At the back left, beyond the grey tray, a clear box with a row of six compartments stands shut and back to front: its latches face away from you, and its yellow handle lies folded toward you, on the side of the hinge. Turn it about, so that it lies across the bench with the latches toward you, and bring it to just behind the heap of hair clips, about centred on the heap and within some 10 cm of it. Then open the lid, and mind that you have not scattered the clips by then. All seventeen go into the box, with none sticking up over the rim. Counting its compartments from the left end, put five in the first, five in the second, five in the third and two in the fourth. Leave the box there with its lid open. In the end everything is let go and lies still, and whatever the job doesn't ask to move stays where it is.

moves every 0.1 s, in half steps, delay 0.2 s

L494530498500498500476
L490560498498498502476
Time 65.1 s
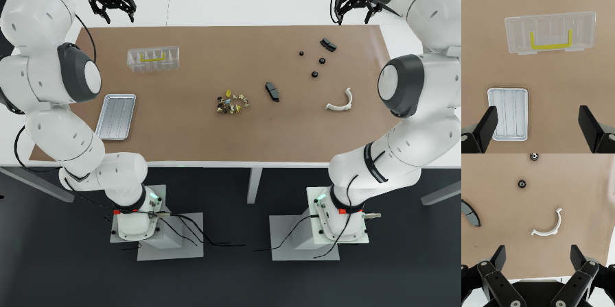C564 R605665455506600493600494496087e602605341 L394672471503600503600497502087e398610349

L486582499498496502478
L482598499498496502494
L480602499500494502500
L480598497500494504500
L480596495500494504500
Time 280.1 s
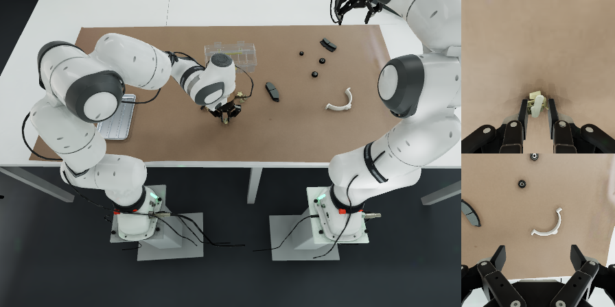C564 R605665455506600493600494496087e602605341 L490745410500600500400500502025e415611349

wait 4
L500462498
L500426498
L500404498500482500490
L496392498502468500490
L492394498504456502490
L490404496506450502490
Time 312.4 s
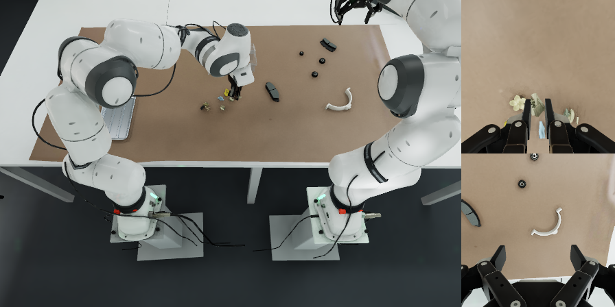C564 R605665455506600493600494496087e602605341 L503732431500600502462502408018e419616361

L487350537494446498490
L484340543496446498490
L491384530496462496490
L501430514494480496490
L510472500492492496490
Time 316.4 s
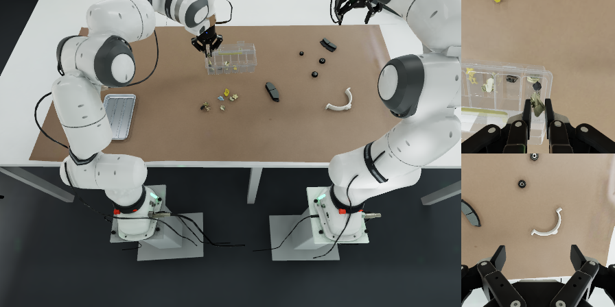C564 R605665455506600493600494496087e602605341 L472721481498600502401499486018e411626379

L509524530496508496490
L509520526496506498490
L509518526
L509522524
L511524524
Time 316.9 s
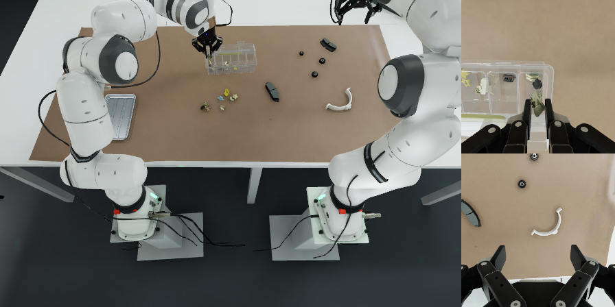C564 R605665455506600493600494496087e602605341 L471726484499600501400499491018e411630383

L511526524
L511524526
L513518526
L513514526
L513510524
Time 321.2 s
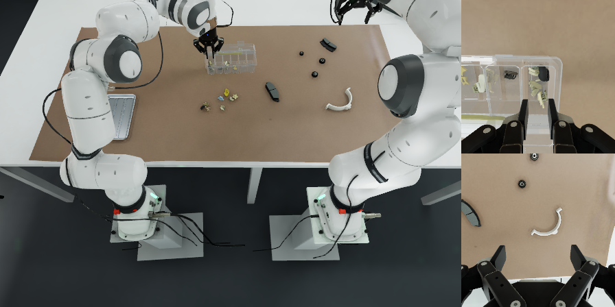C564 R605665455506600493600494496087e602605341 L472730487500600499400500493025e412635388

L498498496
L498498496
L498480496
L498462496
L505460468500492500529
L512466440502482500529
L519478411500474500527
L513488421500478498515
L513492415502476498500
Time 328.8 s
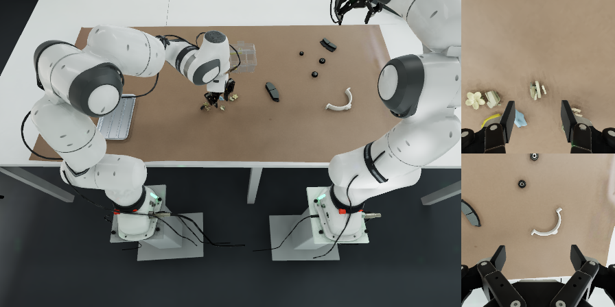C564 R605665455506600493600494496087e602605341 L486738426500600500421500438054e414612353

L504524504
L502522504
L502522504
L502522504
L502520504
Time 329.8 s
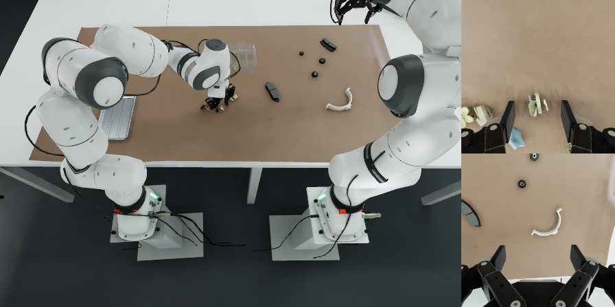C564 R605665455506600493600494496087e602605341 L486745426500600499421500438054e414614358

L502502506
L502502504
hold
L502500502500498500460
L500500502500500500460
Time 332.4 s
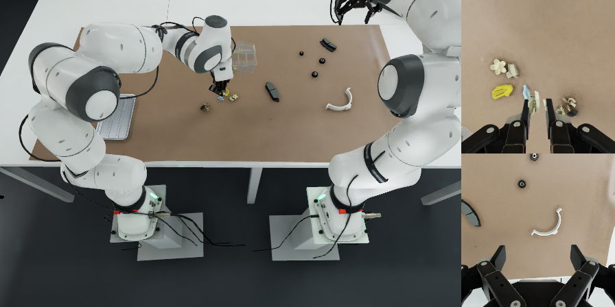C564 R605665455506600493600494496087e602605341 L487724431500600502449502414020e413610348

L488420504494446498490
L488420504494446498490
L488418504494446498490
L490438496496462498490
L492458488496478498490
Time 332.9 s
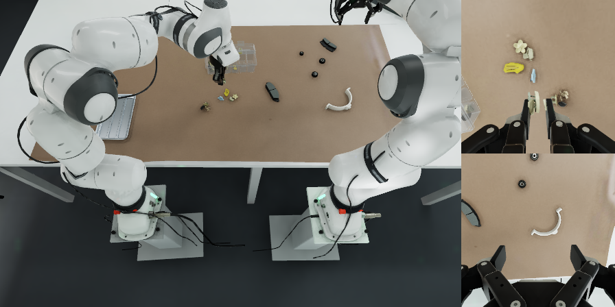C564 R605665455506600493600494496087e602605341 L487711435499600502481502402020e413610346

L491478478494490498490
L491486474494496498490
L491488474494498498490
L491488476
L491488476
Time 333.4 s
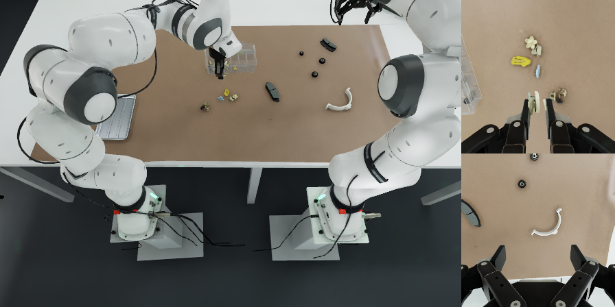C564 R605665455506600493600494496087e602605341 L487706437499600502493502400020e413610346

L491488476
L491488476
L491488476
L489488480
L491490486
L494494490
L496500490
L496504492
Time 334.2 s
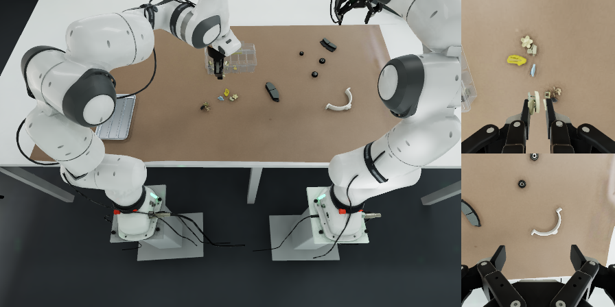C564 R605665455506600493600494496087e602605341 L486705435500600500495500400020e412609345

L496506492
L496506492
L496504492
L498504492
L498504494
L498504494
L498504494
L498504494
L498504494
L498504494
L496502496
hold
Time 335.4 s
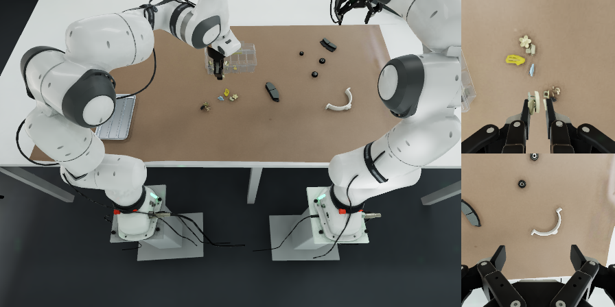C564 R605665455506600493600494496087e602605341 L486705435500600499494499400020e412609344

hold
hold
hold
hold
hold
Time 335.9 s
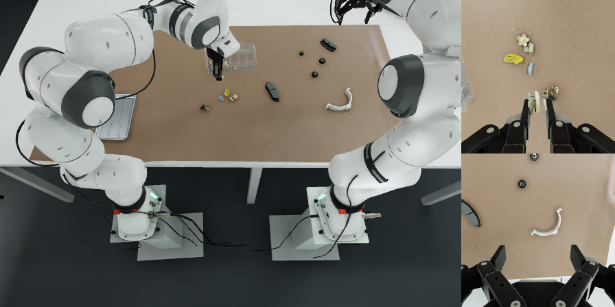C564 R605665455506600493600494496087e602605341 L485705434500600499493499400020e412609344

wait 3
L505508524502516500490
L506516544500532500490
L506524564500546500490
L511532580500552502490
L517538591498554502490
L522542597498556502490
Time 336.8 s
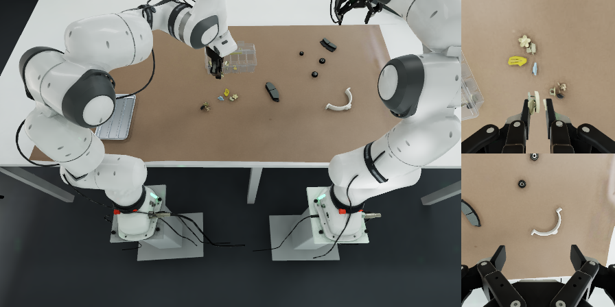C564 R605665455506600493600494496087e602605341 L485705437501600501478501403020e412610345

L524544601496556502490
L522546603496556502490
L522544601498556502490
L518544599498556502490
L518542597498554504490
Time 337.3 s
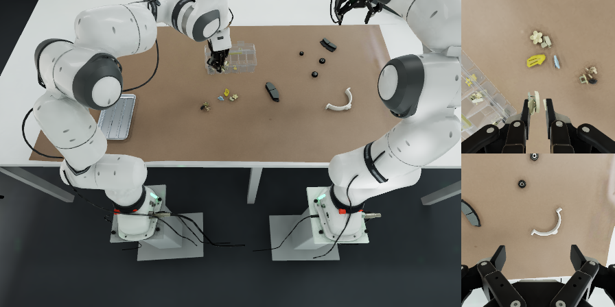C564 R605665455506600493600494496087e602605341 L486710450501600501444502417020e413614358

L516542597496554504490
L514540596496554504490
L516540593496554506490
L515540591496554506490
L517538589496554506490
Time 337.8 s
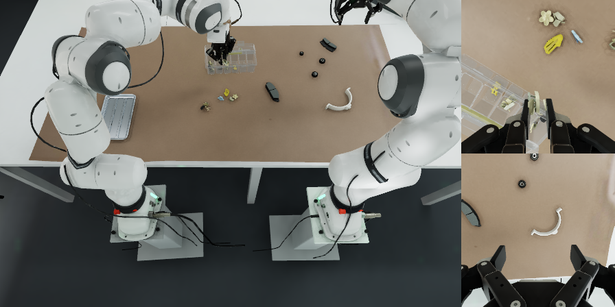C564 R605665455506600493600494496087e602605341 L488714464502600502418503442020e413621371

L521538587496554506490
L521538587496554506490
L521544581496552506490
L519552577496550506490
L512550560496534506490
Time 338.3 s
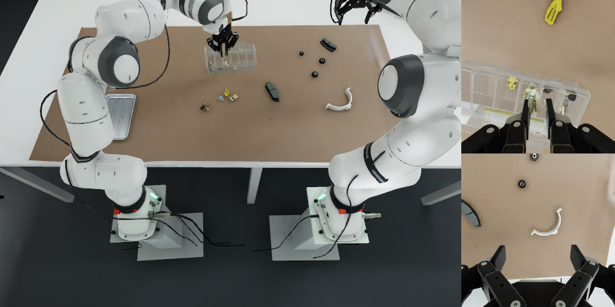C564 R605665455506600493600494496087e602605341 L490716477502600501403503476020e415630382

L510556548496518506490
L505558538498506506490
L501556532498500508490
L499548526498500508490
L499546526498498508490
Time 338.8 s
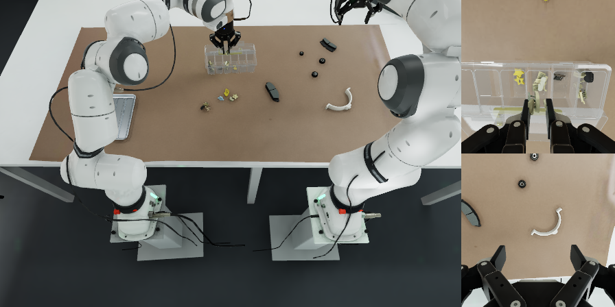C564 R605665455506600493600494496087e602605341 L492720484503600500400503494020e417638389

L499546524498498508490
L497550524500498508490
L497552524500498508490
L497554524500498508490
L497552526500498508490
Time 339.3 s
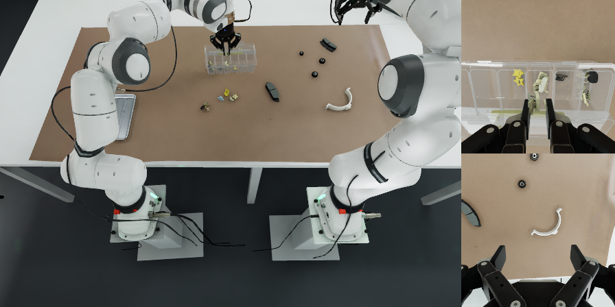C564 R605665455506600493600494496087e602605341 L492723485503600500400503494020e418640390

L499546526502498506490
L499540526502498506490
L499538524502498506490
L497536524502498508490
L497536524502498508490
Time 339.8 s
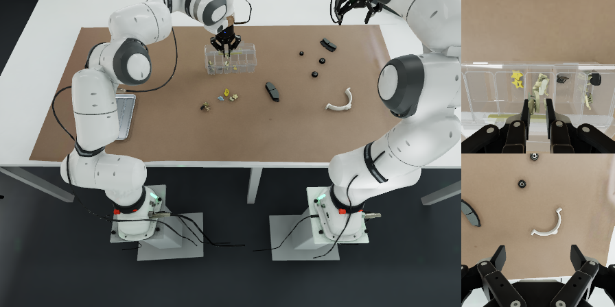C564 R605665455506600493600494496087e602605341 L492726485503600499400503494020e418641391

L497536524502498508490
L497536522502498508490
L497536522502498508490
L501532520
L501526518
L499522518
L499520518
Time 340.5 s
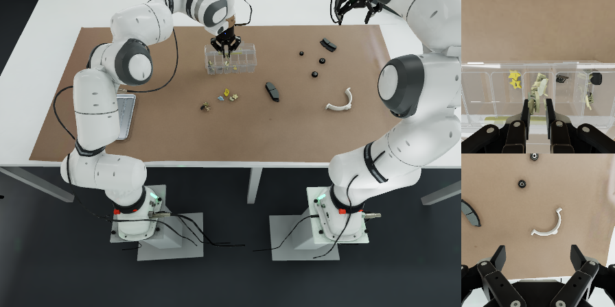C564 R605665455506600493600494496087e602605341 L492727486502600500400502495020e418642392

L497520518
L497520516
L497522516
L499522516
L499522516
L499522516
L497522516
L497522516
L498520512
L500516510
L498512508
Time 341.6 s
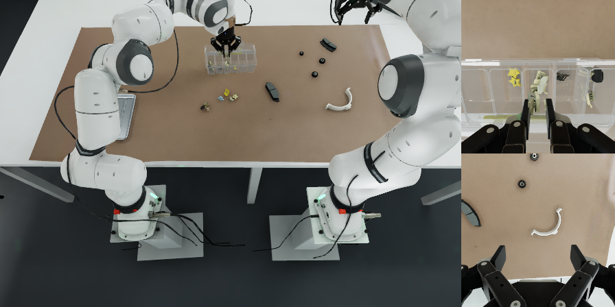C564 R605665455506600493600494496087e602605341 L492728487501600500400501495020e419643392

L498510508
L496512508
L496512508
L496512506
L496512506
L496512506
L496512506
L496512506
L498510506
L500508504
L500504502
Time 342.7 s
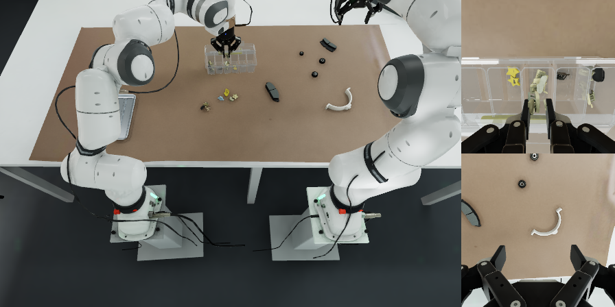C564 R605665455506600493600494496087e602605341 L492729488500600501400500495020e419644393

hold
hold
hold
hold
hold
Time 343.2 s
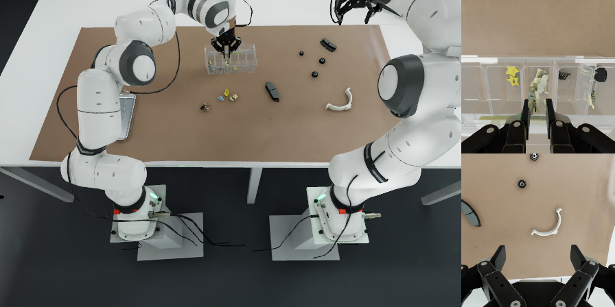C564 R605665455506600493600494496087e602605341 L492730488500600500400500494020e420645393

hold
hold
L500500500498500500514
L500500500500500500507
L502500500500500498507
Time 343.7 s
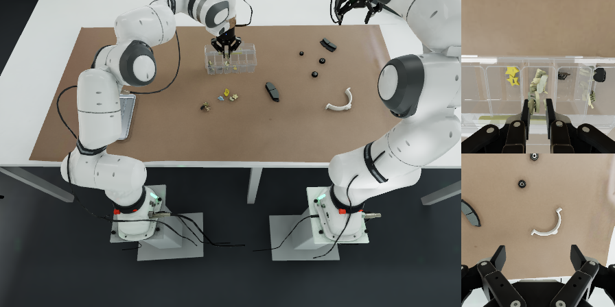C564 R605665455506600493600494496087e602605341 L492730488499600500400499494020e420645393

hold
hold
hold
hold
hold
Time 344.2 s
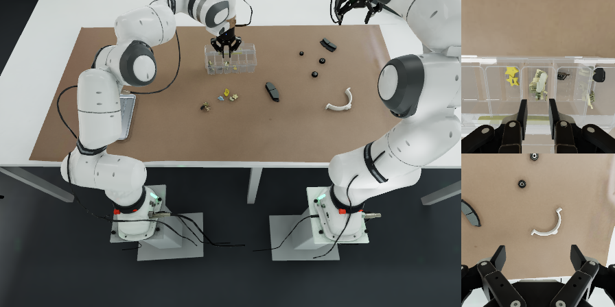C564 R605665455506600493600494496087e602605341 L491730488499600500400499493027e420645393

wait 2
L502482500
L502462500
L493462478500484498527
L484468453498468500527
L475476429496454500525
L467480413496448500513
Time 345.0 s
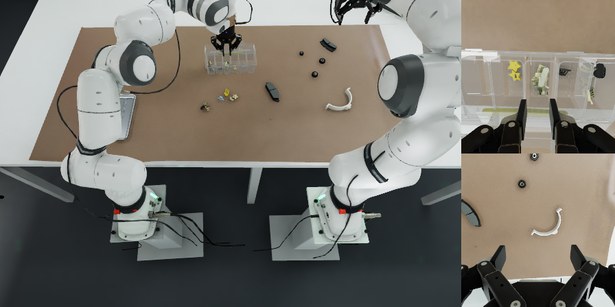C564 R605665455506600493600494496087e602605341 L492728489500600501401500489035e420644393

L456484406498446500500
L450484402498446502500
L446486400500444502500
L446488402500444502500
L446490402500444502500
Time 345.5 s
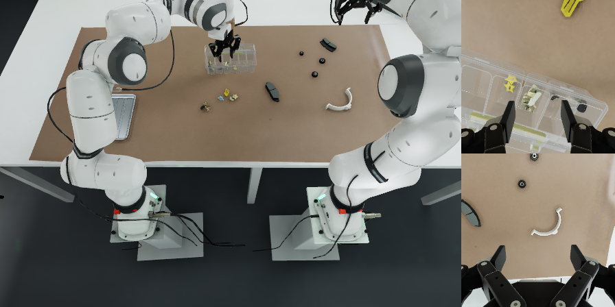C564 R605665455506600493600494496087e602605341 L490726478501600500409501458054e416635386

L446490404500444502500
L446490404500444502500
L446490406500442502500
L446488406500442502500
L444488408500442502500
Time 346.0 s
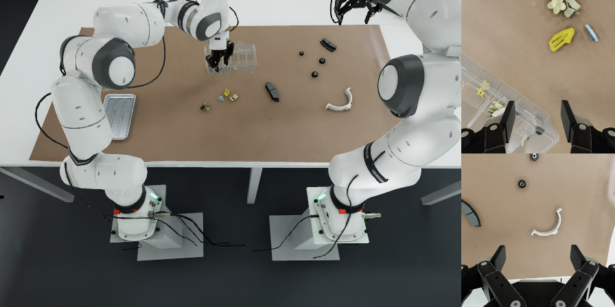C564 R605665455506600493600494496087e602605341 L486726465501600499430500429054e413624375

L446488408502442502500
L447490410502444502500
L446490408502444502500
L446490408502442502500
L447490410502442502500
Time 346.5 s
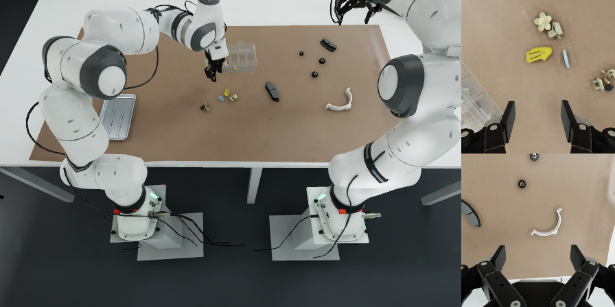C564 R605665455506600493600494496087e602605341 L481725451501600499459499409054e412616363

L447490412504442502500
L447494416504442502500
L449500420504442502500
L453514430504452502500
L460524439504464500500
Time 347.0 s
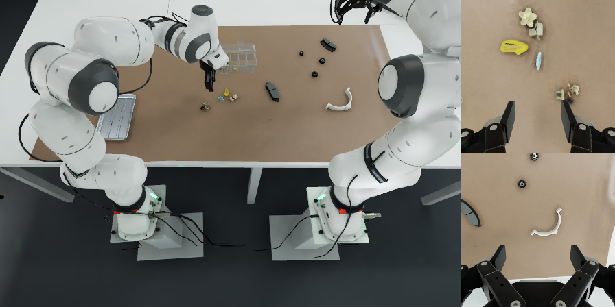C564 R605665455506600493600494496087e602605341 L476725438500600498494498400054e411611351

L468526449502474500500
L477526461502484500500
L481524471502490500500
L485520477502494500500
L487518480
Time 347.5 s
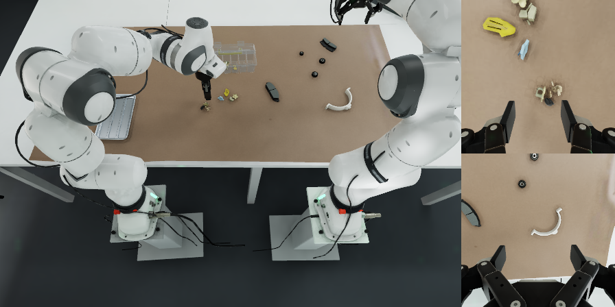C564 R605665455506600493600494496087e602605341 L472730432500600499512499401054e411609345

L489518482
L489520484
L491522484
L491520486
L494516488
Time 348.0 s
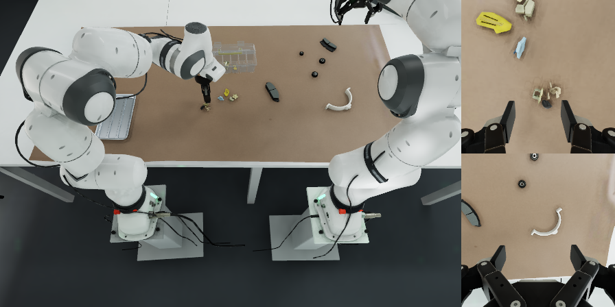C564 R605665455506600493600494496087e602605341 L471732430500600500514500401054e411609345

L494512488
L494510490
L494510490
L494510490
L494510490
L496508490
L498504494
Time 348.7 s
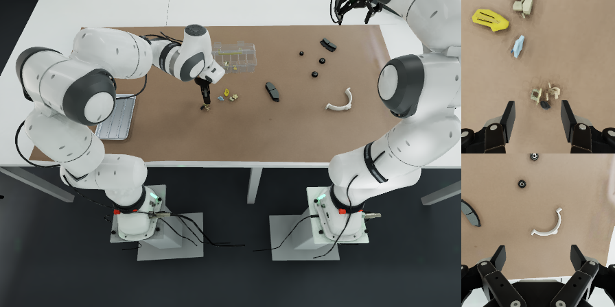C564 R605665455506600493600494496087e602605341 L470734430500600500514500401054e411609345

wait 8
L498498500
L498498500
L498514500
L498528500
L498540498
L500536498
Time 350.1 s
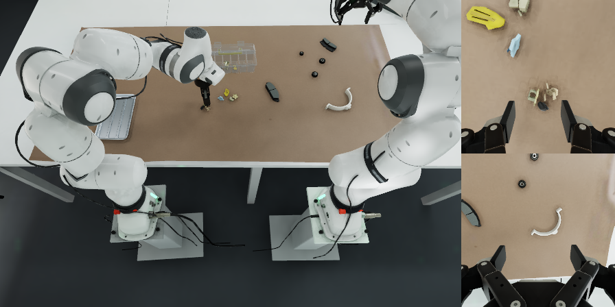C564 R605665455506600493600494496087e602605341 L470735429500600500515500401054e411609345

L502538500
L504534502
L504532504
L504532504
L504532504
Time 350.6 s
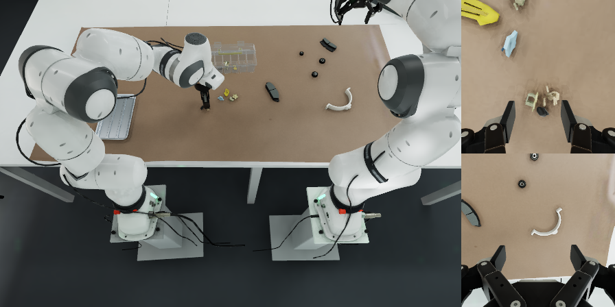C564 R605665455506600493600494496087e602605341 L469740428500600501515501401054e411610347

L502532504
L502530504
L502522504
L500516504
L500512504
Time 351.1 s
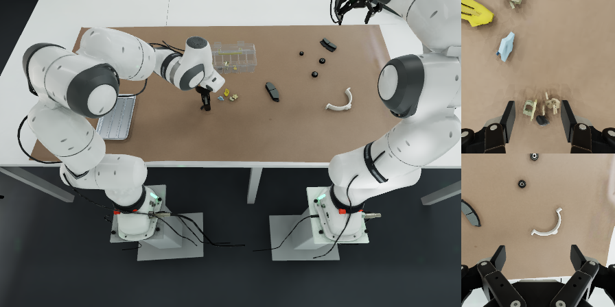C564 R605665455506600493600494496087e602605341 L470744428500600501515501401054e411611350

L500510504
L500510504
L500510504
L500510504
L500510504
L500508504
L500504504
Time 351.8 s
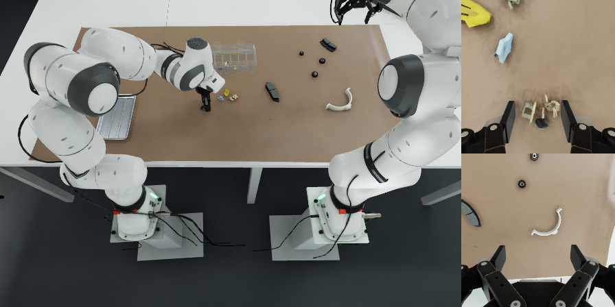C564 R605665455506600493600494496087e602605341 L470745428500600500515500401054e411611351

L500500504
L502498504
L502496504
L504496504
L504496504
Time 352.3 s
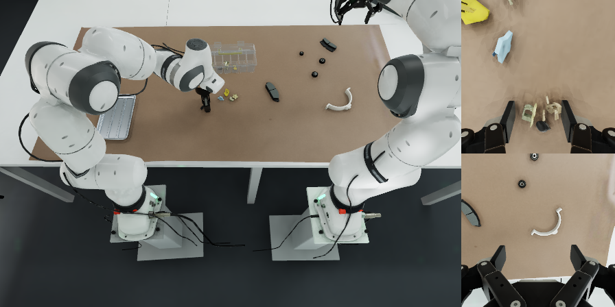C564 R605665455506600493600494496087e602605341 L469746428500600500515500401054e411611352

L504496504
L504496504
L504496504
L504496502
L502496502
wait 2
L500498498498500500460
L500498498498500500460
L500498498498500500460
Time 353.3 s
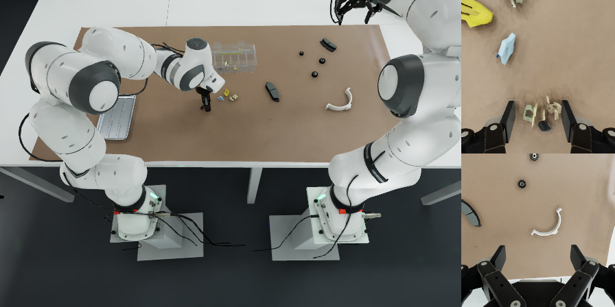C564 R605665455506600493600494496087e602605341 L470746429500600500515500401053e411611352

L500500498498500500463
L500500496498500500463
L500500496498500500463
hold
hold
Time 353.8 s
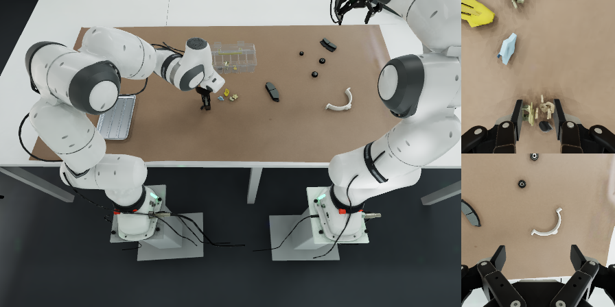C564 R605665455506600493600494496087e602605341 L470746429500600500515500401037e411611352

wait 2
L500464496
L500428496
L500406498500516500490
L496392496502532500490
L494392492504542500490
L494396490504546500490
L506384498504532500490
